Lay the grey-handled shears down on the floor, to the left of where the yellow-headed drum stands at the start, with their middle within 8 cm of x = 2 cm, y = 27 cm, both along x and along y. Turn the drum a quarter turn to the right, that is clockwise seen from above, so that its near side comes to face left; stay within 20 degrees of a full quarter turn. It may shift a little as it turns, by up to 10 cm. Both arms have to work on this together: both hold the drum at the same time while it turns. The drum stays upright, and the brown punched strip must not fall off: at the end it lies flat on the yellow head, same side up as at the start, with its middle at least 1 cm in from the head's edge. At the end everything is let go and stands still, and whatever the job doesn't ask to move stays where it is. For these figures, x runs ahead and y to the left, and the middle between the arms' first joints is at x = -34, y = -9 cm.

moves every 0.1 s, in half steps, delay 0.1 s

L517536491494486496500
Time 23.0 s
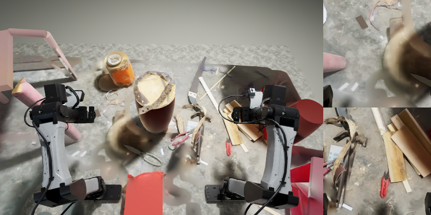C559 R590671345498587548600502501098 L415673346501589545600498502098

L535572482489472493500
L558608470483456489490
L564614468485442489490
L570610471487430491491
L574606473487422491495
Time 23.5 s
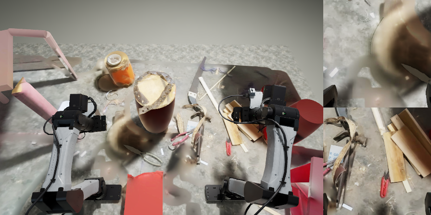C559 R590671345498587548600502501098 L427693339500595531599494516088

L584600472487418489493
L592596470487414489500
L602592469483414489500
L610588466481414489500
L616574464483416489500
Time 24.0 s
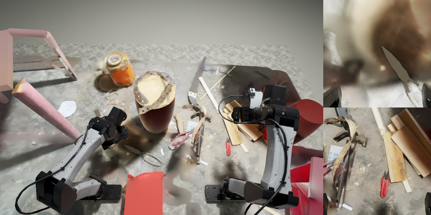C559 R590671345498587548600502501098 L448714331496599516585495552081

L620566460483418489500
L614552460483424489500
L608540462483432489500
L596520471485442489495
L587510476489450489495
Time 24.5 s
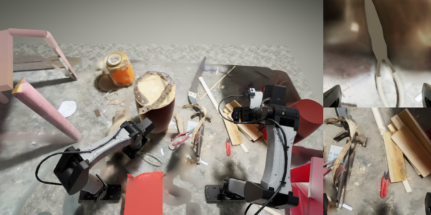C559 R590671345498587548600502501098 L472727324497600504560498580079

L551504482491464493500
L523502486492476499500
L503498490494486500500
L499498492494492502500
L497498490494494502500
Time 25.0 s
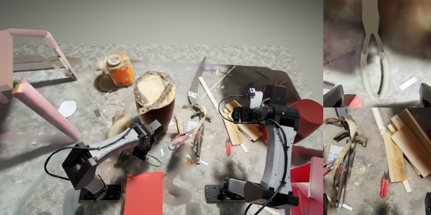C559 R590671345498587548600502501098 L481728323502600502546497589076

L497498492494496504500
L495498492494498504500
L495500492494500504500
L493500490
L496500494
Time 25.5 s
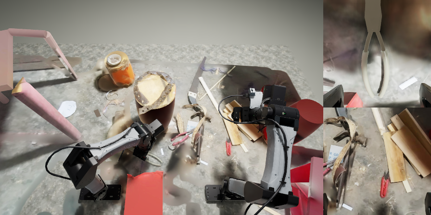C559 R590671345498587548600502501098 L481727322501600500544500590076

hold
hold
hold
hold
L502528500
L504554500502498500500
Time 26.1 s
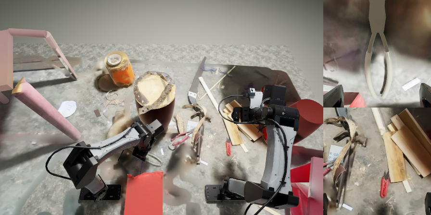C559 R590671345498587548600502501098 L480728322500600499544501590076

L504582498502498500495
L504596498502498500495
L506586504
L511574509506498494500
L511554511506498494500
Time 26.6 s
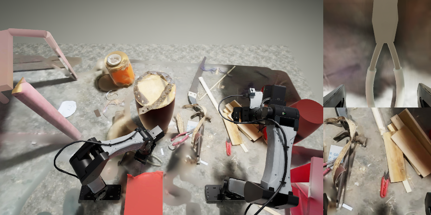C559 R590671345498587548600502501098 L480742320498600497544504590072

L509544509506498494500
L504528506504498496460
L500518502504498498460
L498512500502498498460
L498512502502498498460
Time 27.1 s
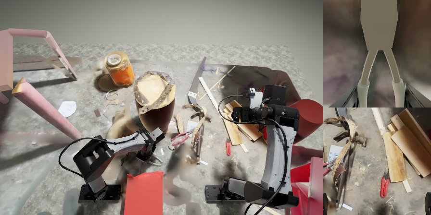C559 R590671345498587548600502501098 L481747321499600498544502590046

L498512502504498498460
L498512502502498498460
L496496500
L496480500
L498456502
L498432502
L500434504
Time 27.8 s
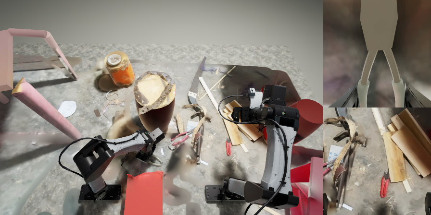C559 R590671345498587548600502501098 L481746321498600497544503590046

L504442506506498496490
L502460506506498496490
L500470504504498496490
L502470506506498496490
L505470508506498494490
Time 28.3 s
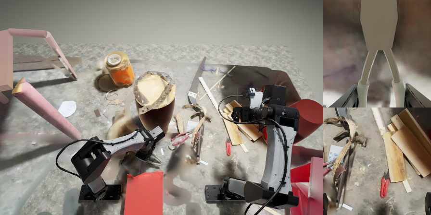C559 R590671345498587548600502501098 L480742320498600497543504590046

L505472508506500494490
L505480508506500496490
L504492506
hold
hold
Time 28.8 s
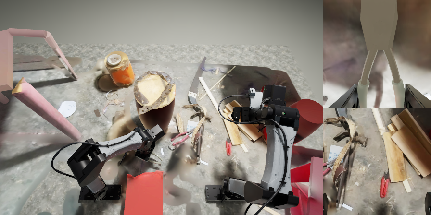C559 R590671345498587548600502501098 L481738321501600499543501590046

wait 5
L461498517500514500490
L424492529500530500490
L379488544500550500490
L351486544500566502490
L342490539498580504490
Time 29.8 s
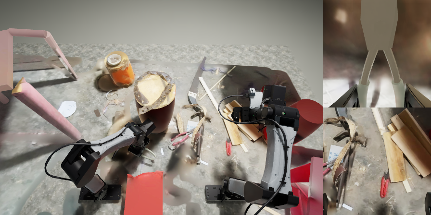C559 R590671345498587548600502501098 L473737327502600500548499588046

L342496535496592504490
L344500533496600504490
L348504533496604504490
L354508532496608502490
L360510538496608500490
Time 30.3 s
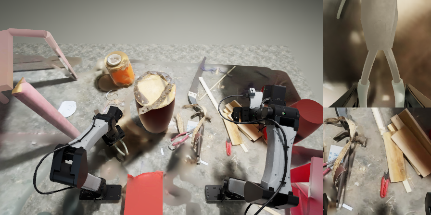C559 R590671345498588548600502501098 L437734339500600500581499559046

L379524542498602500490
L395536545500594500490
L426550535500578498490
L446558530502562498490
L470554524504544498490
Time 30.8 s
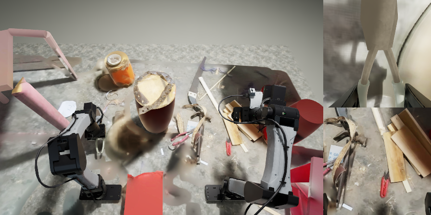C559 R590671345498588548600502501098 L414740344499600497599501516046

L485548521506530498490
L495534512506520498522
L500526504502512496522
L502522494500508496520
L503522490498506496500
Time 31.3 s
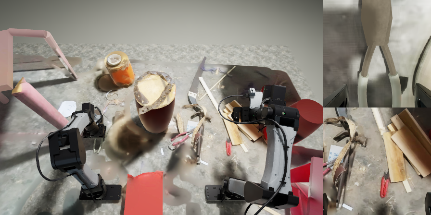C559 R590671345498588548600502501098 L411744348498600500600502502066

L503522490496504494500
L503522488496504494500
L505522486496502494500
L505520488496502496500
L506512494
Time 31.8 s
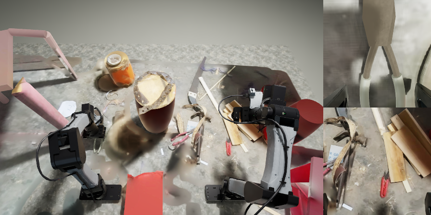C559 R590671345498588548600502501098 L410746348498600500600502500067

L504506498
hold
hold
hold
hold
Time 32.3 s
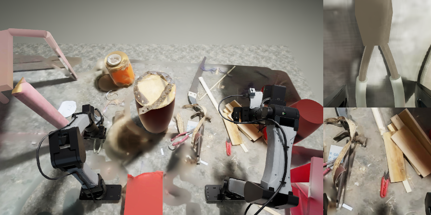C559 R590671345498588548600502501098 L410747347500600499600500500067

hold
R479520517499498514488 L500460500500496498500
R458538535498498528488 L500420500502494494500
R434560559495496546480 L510378503511480483500
R417566576498496558486 L519346511524470476500
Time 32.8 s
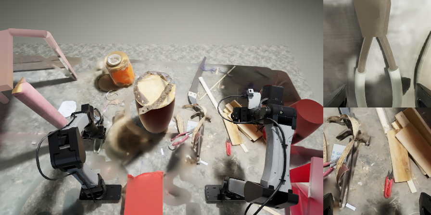C559 R588675347492588546600508501084 L411743347502600498600498501067

R406566587501496568478 L550364505530456464487
R398560589503498572485 L580398500531448454487
R394552592503498574479 L604436499528442444482
R390548592505496576487 L614458502530440442489
R388546592505496576481 L619464514534438442483
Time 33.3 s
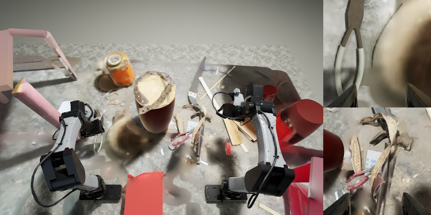C559 R572693360459582540590544500049 L420724346521596519593474526047

R388544590505496578487 L618460528540436441488
R384538590505496578482 L611456540544434441483
R384534588505496578488 L606454549546432441489
R382530588505496576485 L598454555548430441485
R382524586507496576490 L592452562550428438491
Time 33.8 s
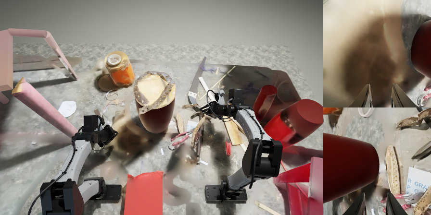C559 R552709374428559537563578496021 L443723344538581545567442546020

R383518582509496574490 L581450571550426438490
R385510578509496570495 L572446579554422438495
R393498572510496563500 L558442586556420438500
R400486565514496559500 L548438589556420438500
R411478552514496553493 L532434588556424440494
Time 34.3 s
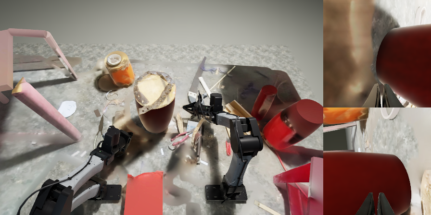C559 R531723387411530535529595491007 L461728348538560571531420551006

R421474546513496547493 L524426585556430442494
R433462541515496541500 L515422573554440446500
R440458536516498535500 L510424561551448450500
R464458525516500525500 L503424546541462459500
R481466515513500515500 L498430532532474470500
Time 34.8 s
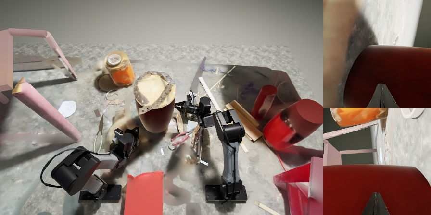C559 R517727394406508534506599491000 L467730358522540589500409541000

R493470511511502509500 L498432524526482476500
R497478512510502505500 L501446516521488483500
R497484510508502505500 L503456512517492487500
R497486510508500503500 L505462510513494489500
R497490508506500504500 L505470508509496491500
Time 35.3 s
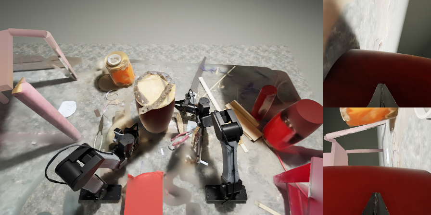C559 R516723395406503534501600495000 L466724361518530594489406532000

R498498504 L504478506508496493500
L504482506506498496500
R498504500 L504486504
L500494502
L500498500
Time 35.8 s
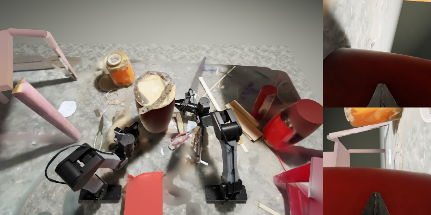C559 R515723395406501535500600497000 L466721361516525595485405528000

hold
hold
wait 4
R489502487 L515502507
R478502473 L529502512
R458502449500490498500 L547492517502508496500
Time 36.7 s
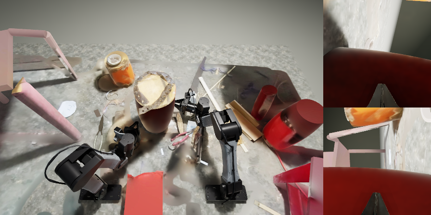C559 R514723395406501534500600497000 L467720362517524596484405527000

R447502429498480498500 L555494514502512494500
R444492420502468500500 L553486508503516492500
R437488400502454500500 L563470508509522485500
R423488367502442500500 L577450509515532483500
R408488334502428500500 L589430512521542479500
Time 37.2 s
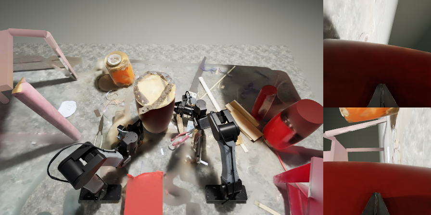C559 R511725392406502534500600495000 L471718364518522596483405525000

R412486330502434500500 L582424520525546480500
R414482326502438500500 L574418529529552482500
R414482324502442500500 L574420529531560486500
R410480326502446500500 L578422525533566490500
R406478330502448500500 L583426518534570492500
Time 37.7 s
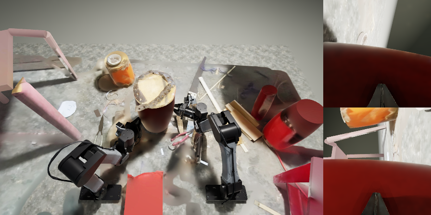C559 R513725389409503542501600495000 L469718368523521595484404525000

R402476336504452500500 L589428512534574496500
R401474340504454500500 L595434507532578496500
R399472345506454502500 L598438501532580498500
R397470349506456502500 L602444497530582498500
R396466353506458504500 L606448491528586498500
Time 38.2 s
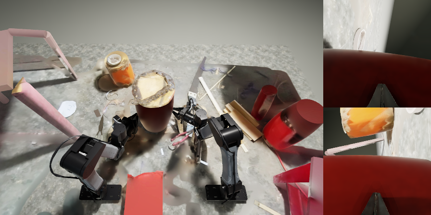C559 R514725385417505555501600493000 L466718374537518591491403523000

R394464355506458504500 L609454484526588498500
R394462359506458504500 L613460478524590498500
R390458363506460506500 L616464472522592498500
R390454365509460507500 L618470466520594499500
R389452369509462507500 L620476460520594499500
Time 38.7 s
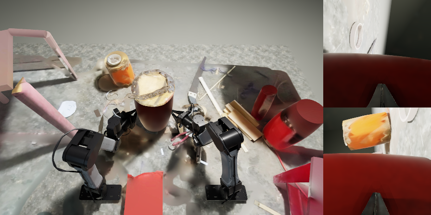C559 R515725381428508569502600491000 L466718380551516585497402521000

R387448373509462509500 L621480454518596497500
R385444378509462509500 L625484445516598497500
R384442382511462511500 L624488439512600497500
R382438386511462513500 L626492433512600497500
R380434390511464515500 L627496427510602495500
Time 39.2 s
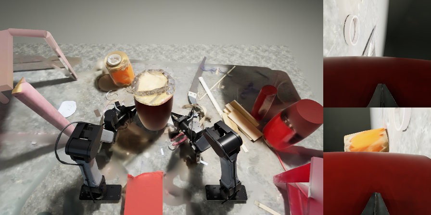C559 R515725377442510581501599489000 L467717387564514575502402517000

R378432394511466515500 L629500421508602495500
R379428398511466517500 L630502415506604494500
R377426404511466519500 L630504409504606494500
R377424408511466521500 L632508403501608492500
R378422414511468521500 L631510397501608492500
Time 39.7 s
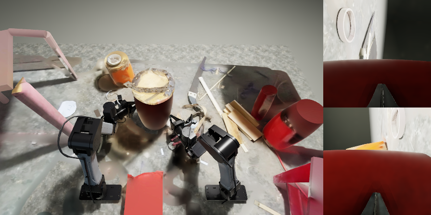C559 R513725373457511590500599488000 L469717394576513564505401514000

R378420418510470523500 L631510391499608490500
R377420426510472523500 L630512385497608490500
R377418432510472525500 L626514381497610488500
R376418442508474528500 L624516379495610488500
R376418450508476528500 L620516377495610486500
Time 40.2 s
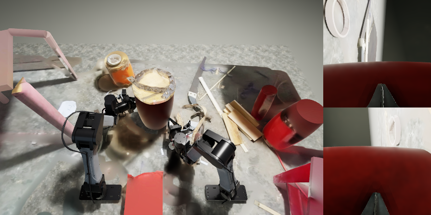C559 R512725368473512596497599487000 L473717399586511550507401510000

R377420456506478530500 L618516374493608486500
R379420462506480532500 L615516372491608487500
R382422470506482534500 L613518368489608485500
R386424476504484534500 L613516368489608483500
R393428483504486536500 L609516366487606483500
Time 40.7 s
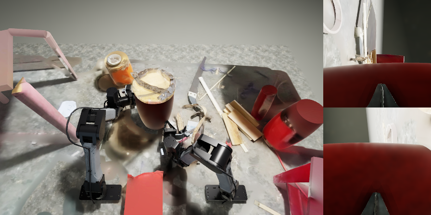C559 R508724364489514598494599485000 L477717403594509533508400506000

R399430491503490538500 L607516366487602483500
R432444501504498532500 L588520382485586485500
R463456509504508524500 L567522399487572487500
R489464511505510518500 L548526414487558491500
R509472511505514512500 L533528434489544493500
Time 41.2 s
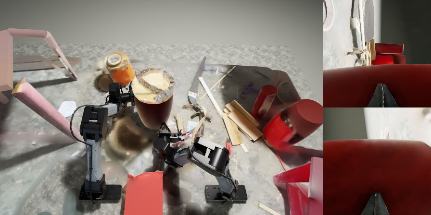C559 R504724361500516599491598484000 L480717405598508520507400504000

R525478508504518506500 L517530453492528495500
R536484505506522500500 L500530474492516497500
R545486489504518498500 L493530488492516497500
R554492474502514498500 L484530505492518497500
R560488474500508496529 L472524506492516497528
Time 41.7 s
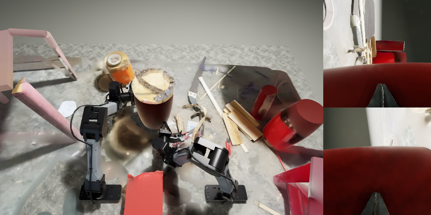C559 R507723361507514599489599487000 L480717405598508517508400503000

R561474480502506500529 L458518503492512499528
R553462486502504504540 L444514496490508499540
R553462490502504502530 L438510496492506499531
R549468491502504500540 L443508494492508497540
R550474493500504498528 L451506491492508497529
